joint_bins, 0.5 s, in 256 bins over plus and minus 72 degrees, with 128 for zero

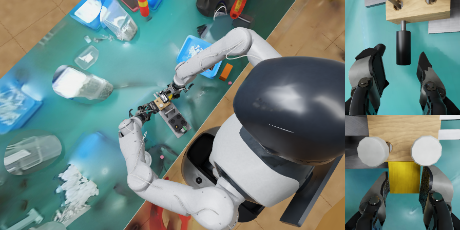R joints 4 -72 -50 -72 -5 -16 14, 445 -66 42, 10 41 -91, 97 -24 0, 39. L joints 23 -66 10 -48 83 -26 25, 494 80 45, 18 -68 -71, -88 22 -42, 37. Camera 215 203 1179, 12 -16 -98, -77 -63 1

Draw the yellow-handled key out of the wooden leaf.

128 128 128 128 128 128 128 57 131 119 128 141 129 129 132 18
